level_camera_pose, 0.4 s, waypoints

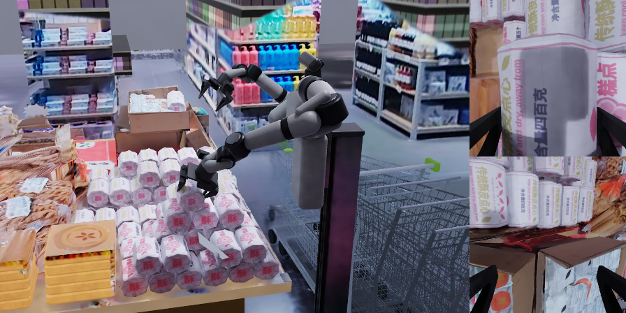R -107 543 2136, -57 74 -35, -74 -65 -18, 89. L -140 687 1547, -47 82 34, 88 43 19, 81. Camera 928, 0 34 94, 100 0 0
R473636784443574465426435482089 L465672637453582534588543519081

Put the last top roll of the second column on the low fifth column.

R473636784443574465426435482090 L465666676453582533588543519070
